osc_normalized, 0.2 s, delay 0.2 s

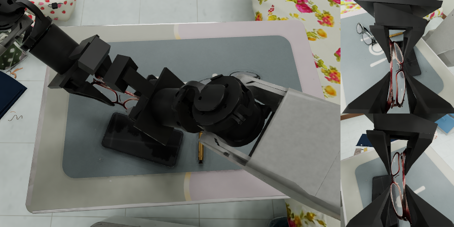R 453 81 73, 21 67 -71, 95 -31 0, 33. L 467 125 78, -28 -65 -71, -94 34 6, 33. Camera 320 -7 494, 28 5 -96, 13 -99 -2

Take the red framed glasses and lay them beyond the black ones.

[0.002, -0.001, 0.000, 0.000, 0.000, 0.000, 0.40, 0.000, 0.000, 0.000, 0.002, 0.004, 0.004, -0.30]
